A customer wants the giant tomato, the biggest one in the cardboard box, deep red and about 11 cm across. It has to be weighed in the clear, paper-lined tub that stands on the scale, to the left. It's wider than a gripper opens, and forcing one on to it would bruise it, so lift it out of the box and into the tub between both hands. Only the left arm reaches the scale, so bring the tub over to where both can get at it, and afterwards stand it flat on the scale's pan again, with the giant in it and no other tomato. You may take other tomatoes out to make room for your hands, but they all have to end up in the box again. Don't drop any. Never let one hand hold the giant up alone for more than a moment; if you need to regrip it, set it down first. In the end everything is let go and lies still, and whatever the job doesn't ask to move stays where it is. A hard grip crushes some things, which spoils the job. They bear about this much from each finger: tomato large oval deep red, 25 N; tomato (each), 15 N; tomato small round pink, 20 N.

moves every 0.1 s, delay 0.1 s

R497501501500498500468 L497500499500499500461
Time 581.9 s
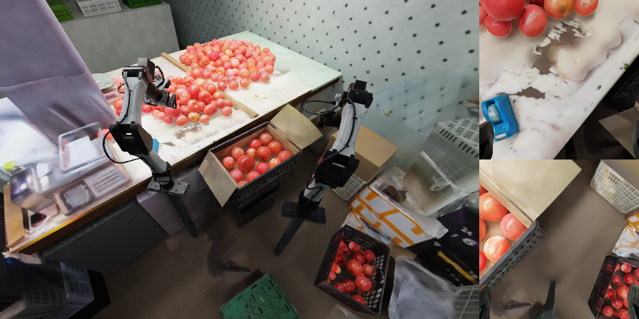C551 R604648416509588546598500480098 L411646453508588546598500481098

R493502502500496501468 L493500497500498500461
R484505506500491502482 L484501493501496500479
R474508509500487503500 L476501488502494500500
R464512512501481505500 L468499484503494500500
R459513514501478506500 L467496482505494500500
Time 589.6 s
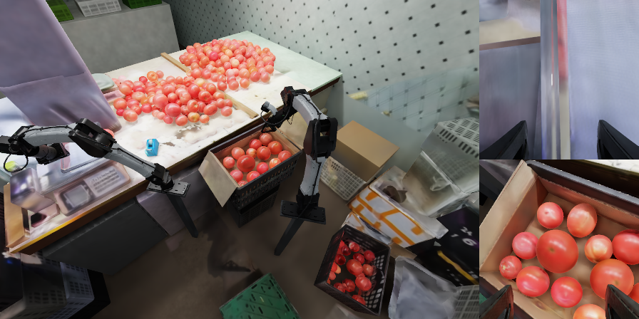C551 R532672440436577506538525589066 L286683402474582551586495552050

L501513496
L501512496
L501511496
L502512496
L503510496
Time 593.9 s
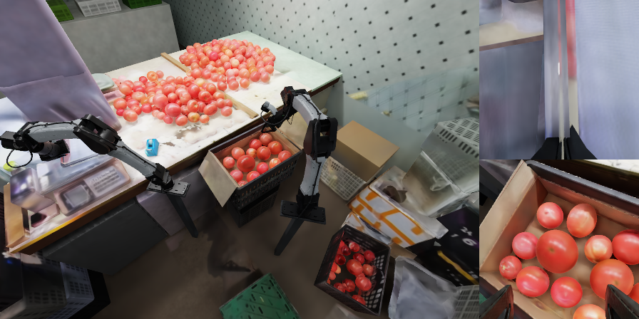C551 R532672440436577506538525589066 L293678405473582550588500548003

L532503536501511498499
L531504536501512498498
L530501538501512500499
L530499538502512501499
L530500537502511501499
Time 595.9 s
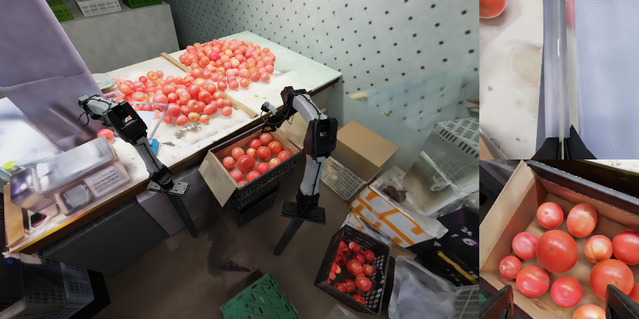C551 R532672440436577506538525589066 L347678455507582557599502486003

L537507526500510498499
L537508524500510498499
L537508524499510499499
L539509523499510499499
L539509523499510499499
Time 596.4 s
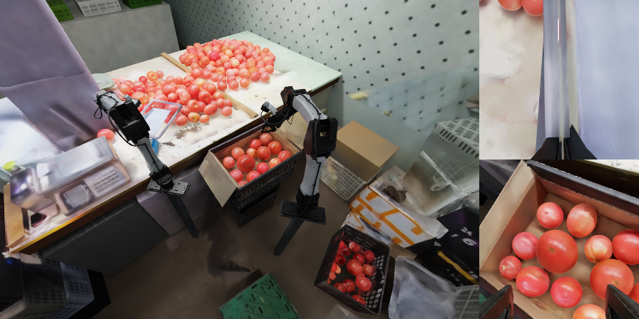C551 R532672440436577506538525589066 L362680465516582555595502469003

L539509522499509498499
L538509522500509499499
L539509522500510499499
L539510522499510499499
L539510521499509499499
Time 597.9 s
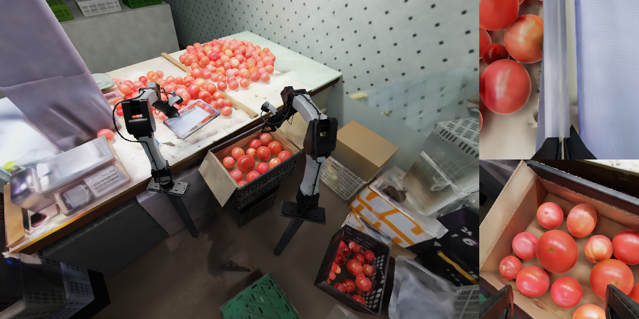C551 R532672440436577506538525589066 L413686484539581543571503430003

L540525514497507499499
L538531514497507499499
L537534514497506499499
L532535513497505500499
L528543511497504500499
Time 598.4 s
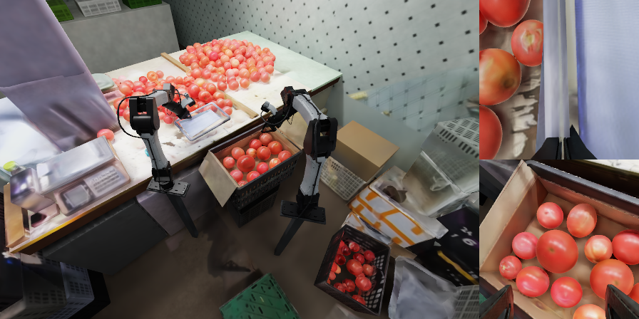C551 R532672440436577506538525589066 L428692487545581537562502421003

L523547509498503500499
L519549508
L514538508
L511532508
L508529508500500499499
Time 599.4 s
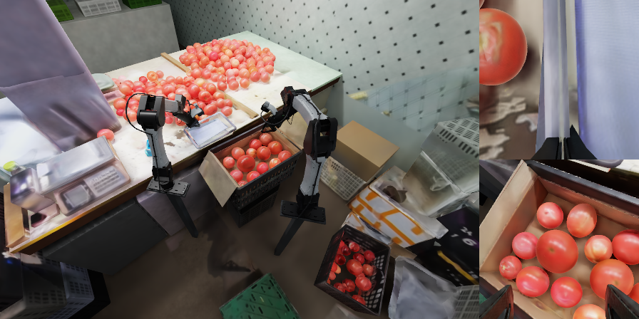C551 R532672440436577506538525589066 L436710490546582535558502418003

L505522500497500500499
L504524499497500500499
L504526499496500500499
L504526498496500500499
L504522499496500500499
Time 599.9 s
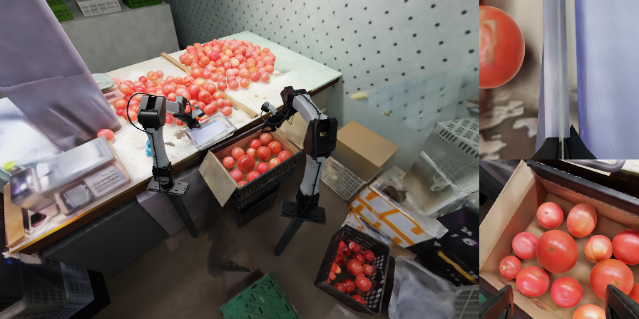C551 R532672440436577506538525589066 L437713490546581536558503418003

L504519499497500500499
L504517499497500500499
L504517499497500500499
L504517498496500500499
L504517498496500500499
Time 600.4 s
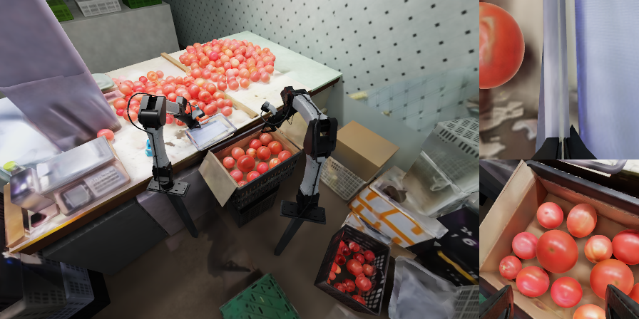C551 R532672440436577506538525589066 L437714490546581536558503418003

L504515497496500500499
L503509498
L502506499
L501505500
L500504500
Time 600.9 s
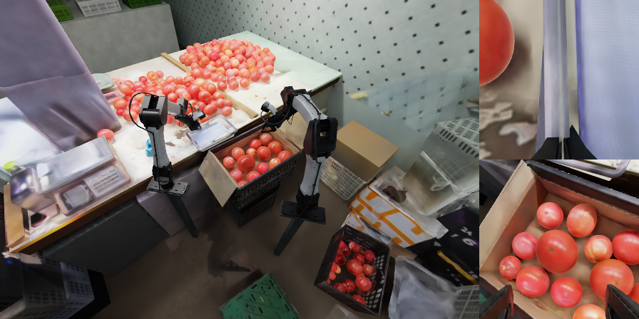C551 R532672440436577506538525589066 L438717490547582533559499419003

L499503500
L500503500
L500501500501501501540
L500499500501501501540
L499495499500500501540
L497489499500500501519
L497478499500499500511
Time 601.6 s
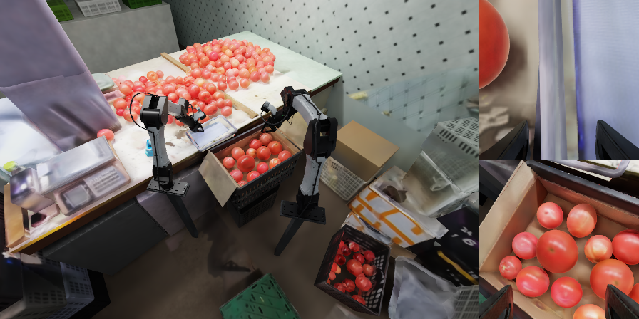C551 R532672440436577506538525589066 L439718490547582533558500418052

L497467499
L497452501
L497439503
L500436498503500500500
L503442491502502500500
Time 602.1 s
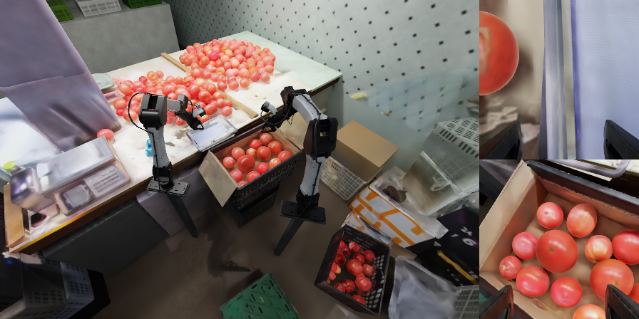C551 R532672440436577506538525589066 L439709491547582532558499418059

L510457478500505501500
L515468471500508501500
L521477464501511502500
L523482461502512502500
L524486458502513502500
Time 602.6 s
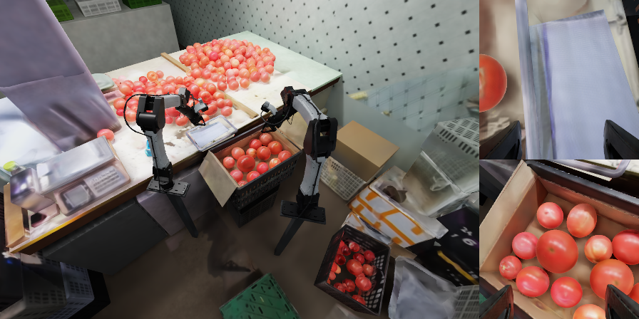C551 R532672440436577506538525589066 L446699484549582529550501413059

L524487460503513502500
R500503499 L523487461504512502500
R499506499 L522487462505512502500
R499516498499497500500 L522487464505512502500
R498524497498495500500 L523486467506512502500
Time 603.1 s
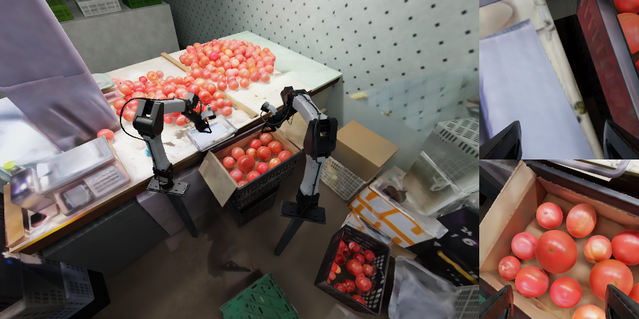C551 R532673440436577506538525589066 L458699468551583520532503405059

R496533496498493501500 L523486468506512502500
R495541495497492501500 L523487467506512501500
R494544494497490502500 L522487467506512501500
R492543495498490503500 L522487467506512501500
R492541496499489503500 L523487468506512501500
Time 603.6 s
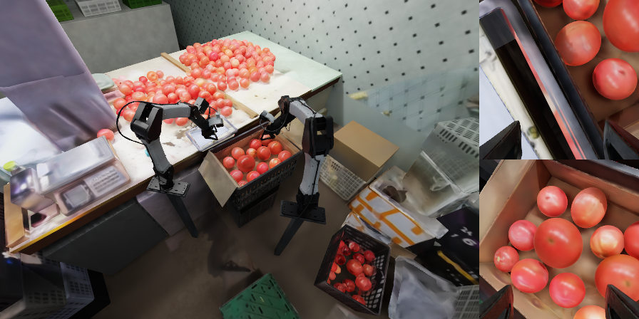C551 R532687439437578498533529590066 L469698454552584513513507401059

R491541495499489503500 L523488468505512501500
R491540495500489504500 L522490469505511501500
R491541493499490504500 L522491470505510501500
R491541492499491504500 L520498474505509500500
R491540492499492503500 L520503479505507500500
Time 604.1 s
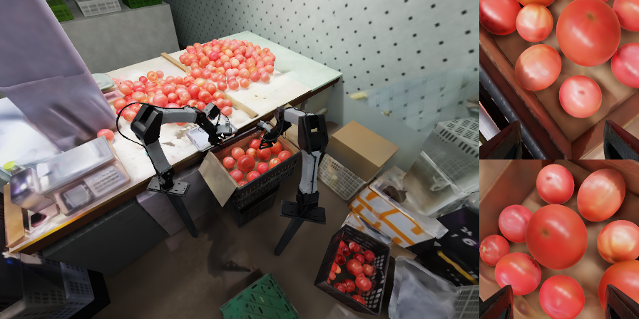C551 R530703438437577489523532592066 L481699440552585506494511401059

R491536491500494503500 L518513487504505499500
R491531491500496503500 L519521492503503499500
R493521493501497503500 L518527496502501499500
R494513495501498503500 L516525498502500499500
R495508496500499503500 L515516500503500498500
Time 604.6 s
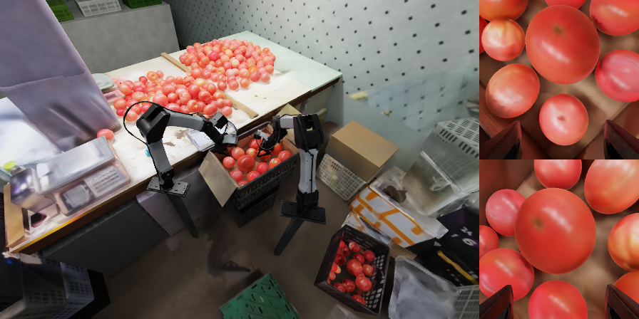C551 R528716435438577486518532593066 L489708432550586502483512402059

R496506495499499503500 L511505504503499497500
R496504494498499503500 L509503504503499498500
R497503493498499502500 L507504503
R497503492497499502500 L506506501
R497504492497499502500 L504506500500499499500
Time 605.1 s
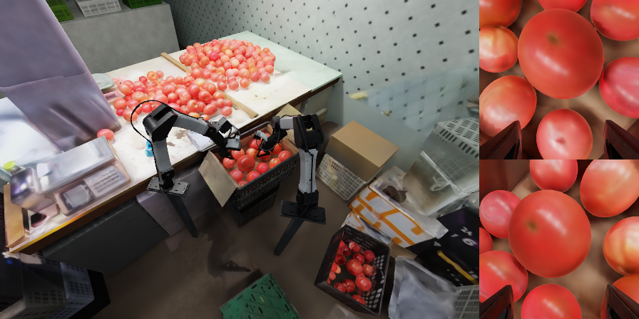C551 R527717436437577487517530594066 L493714431551586503481515403059

R497503492497499502500 L503505501
R498503493497499502500 L502503501
R499502495 L503503500
R499501497 L503503500500499500500
L503502501
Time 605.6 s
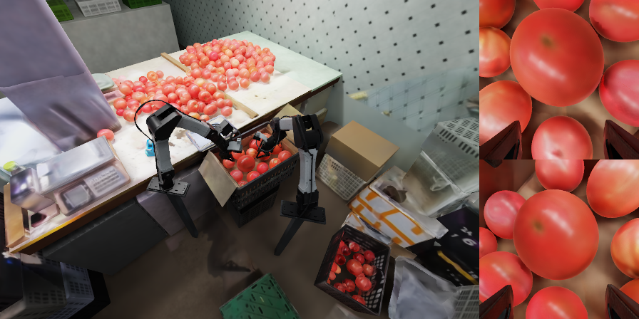C551 R527717435436575485516532593066 L495717431552586503480515403059

hold
L500496503
L500494503
L500494503
L500494503
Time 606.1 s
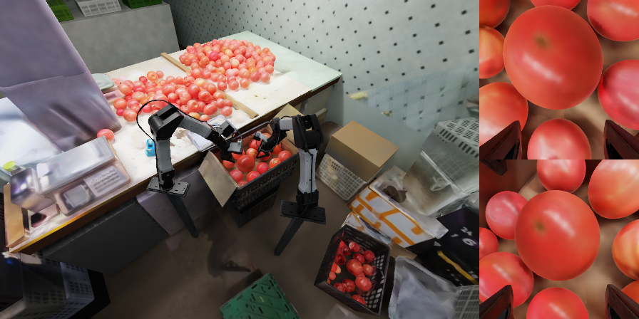C551 R527717434435575485516532593066 L495719430551586502480515403059

L500494503
L500494502
L500494502
L501494502
L501495501
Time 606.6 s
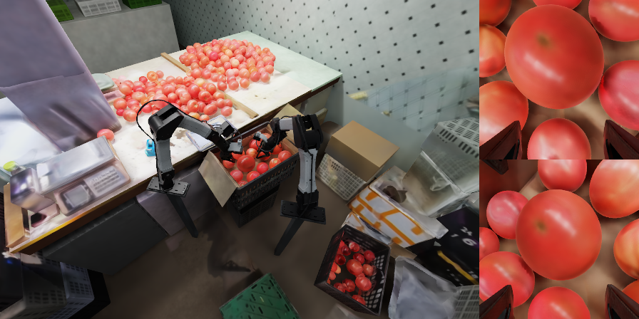C551 R527717434435575485516533593066 L495719430551586503481515403059

L501496501
L501497500
L501498501
hold
hold
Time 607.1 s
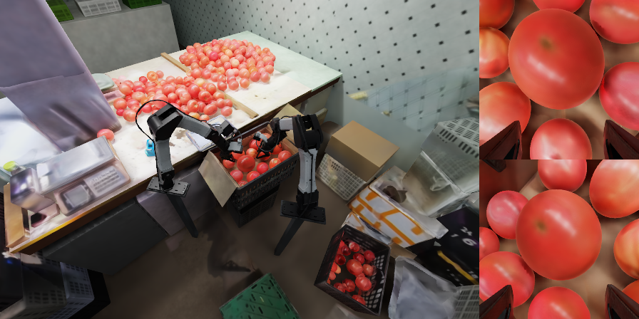C551 R527717434435575485516533593066 L496717431551586503481515403059

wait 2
R500503499 L500504500
R500507498 L500507501
R500517495500500498500 L500517504
R499525494500500497500 L500527506500501500500
R497531493501500497500 L500538507
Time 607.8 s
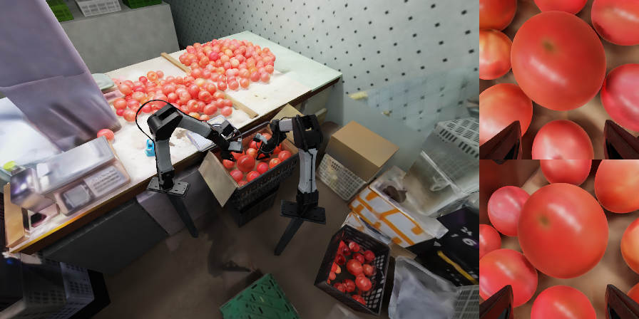C551 R527720432436575483515535593066 L496718431552585504481516403059

R498532496502501496500 L498543506
R499526500503502496500 L497538504
R498521504504502497500 L499531502500502500500
R498517506504502497500 L500526502
R497516506504502498500 L500526500
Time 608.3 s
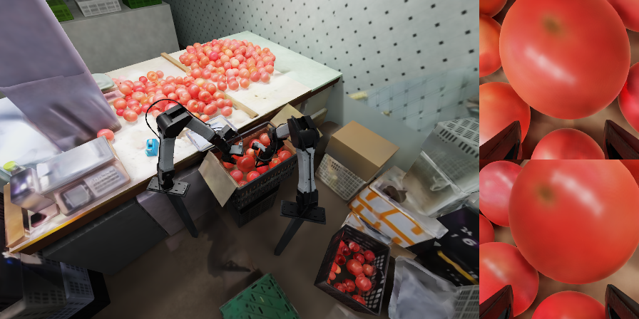C551 R525731427438576480515536592066 L497727434552586504481516403059

R498514505503502498500 L498525499
R498512505503502498500 L497523498
R498510506503501498500 L497522497
R498510505503501498500 L498522498
R498509505503501498500 L499521498
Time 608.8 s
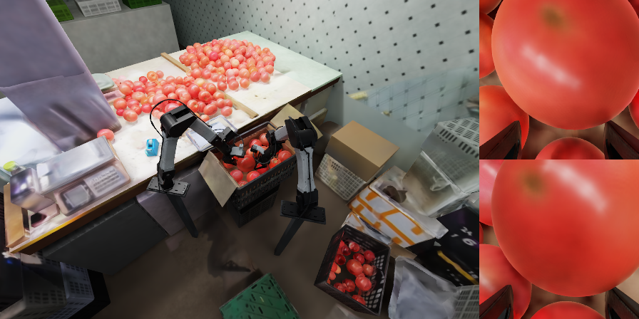C551 R524735426438576481516536592066 L498731434552586504481516403059

R498508504503501498500 L500519498
R498506504502501498500 L501516499
R499505504 L501514499
R499504503 L501513499
R500503503 L501512499
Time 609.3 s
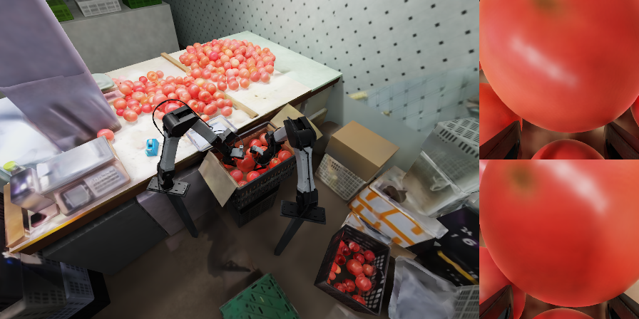C551 R523737427438577482516535593066 L498734434551586503481515403059

R500502503 L501511499
R500502503 L501511499
R500502503 L501510499
R500502503 L501505499
R501501503 L500502498
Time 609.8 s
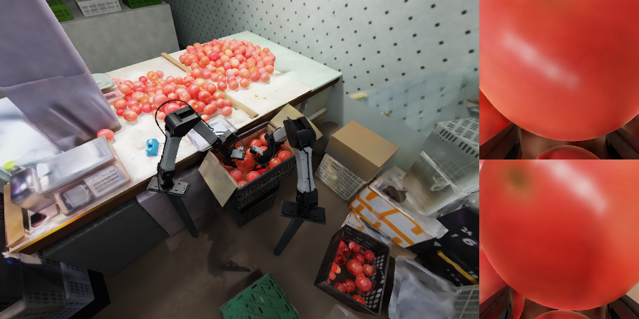C551 R523737427439577482516534593066 L498737434551586504480516403059

R501501502 L499500498
R501501502 L499500498
L499501498
L499501498
L499501498
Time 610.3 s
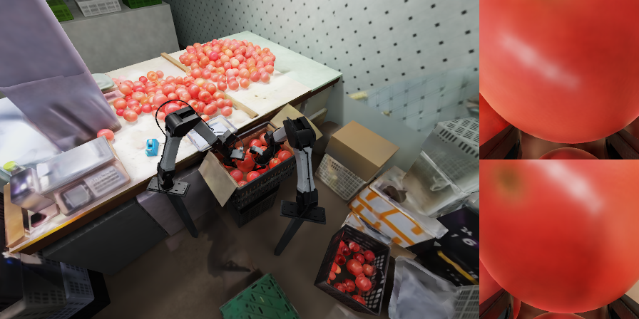C551 R523738427439578483517534593066 L498737434552585504480517403059

L498501498
L498501499
L498501499
L498501499
L498501500
L498501500
L498501500
L498501500
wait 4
R499498500 L500498500
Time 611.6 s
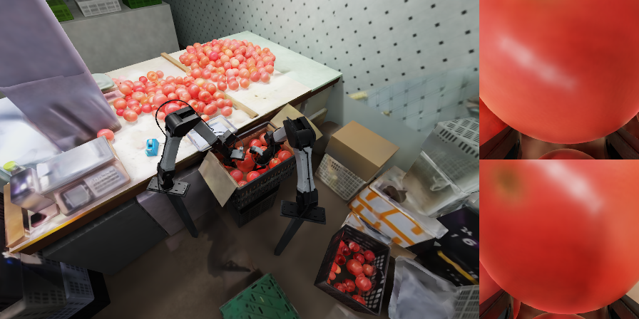C551 R523738427440578483517534593066 L498737434552585503480516403059

R498497501 L502495500
R496495502501500501500 L505493500501501499500
R494494503 L508490500
R493493503502500502495 L512487501502501496495
R491493504503499502495 L515486501502502495495
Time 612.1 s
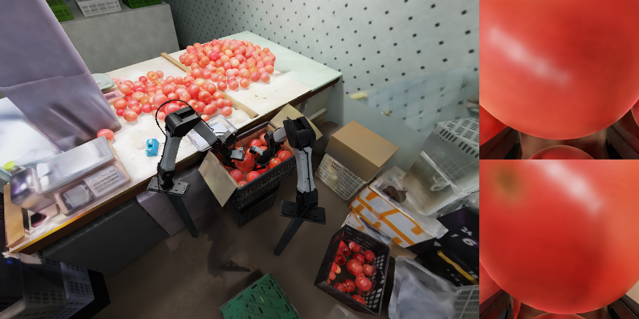C551 R523738427440578483517534593065 L497737433551586502479514403058

R491492504503499503500 L516485503502501494500
R490492504503499503500 L518484503503502493495
R489491504503499504500 L520483503503502493495
R489491504503499504500 L520483503503502493500
R489491504503498504500 L519483503503502493500
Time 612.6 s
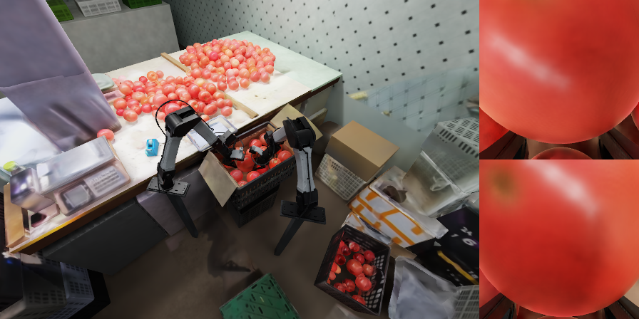C551 R523738428439578484518533593062 L498737433551586501479514403050

R490491504503498504500 L518484503503502493500
R490491503503498504500 L518484503503502493500
R490491503503498504500 L518484503503502493500
R490491503503498504500 L518484503503502493500
R490491503502499504500 L518484503503502494500
R491491503502499504500 L517485503503502494500
R491491502502499503500 L516485504503501494500
R492492502502499503500 L515486504503501493500
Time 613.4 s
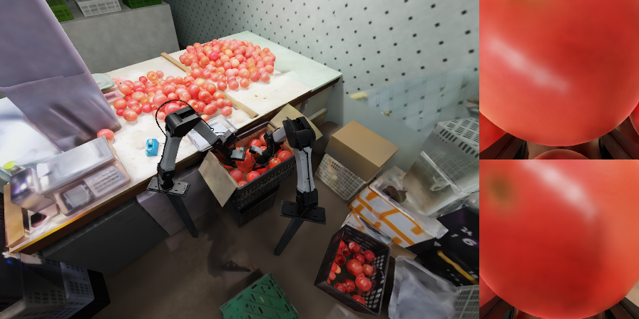C551 R523738428439578484518533593062 L498737433551586501478514403050

R492492502502498503500 L516486504503501493500
R490490502502499506500 L518484504503502491500
R489489503503499508500 L520482504503502489500
R486484504504500512500 L524476504503504486500
R484480505505500516500 L528470504503505482500
R483471506505500517500 L529462505503505481500
R483462506504500518500 L530453506503505480500
R482453507504500519500 L530444507504505479500
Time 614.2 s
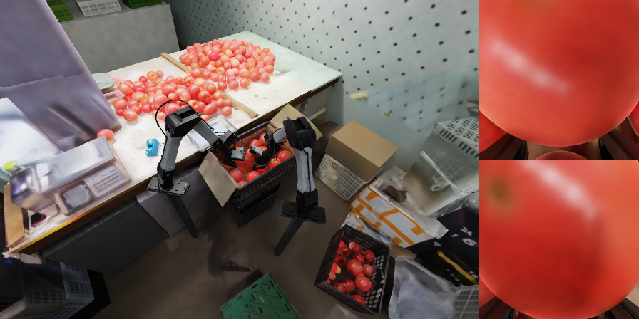C551 R523738428438577485518532593062 L499736433552586500478514403050

R481446507504500520500 L531436507504506478500
R480448506504499520500 L531439507504506478500
R480453504503499519500 L531445506503506479500
R480462503502498518500 L531454505503506481500
R480467503502498517500 L531459504503506482500
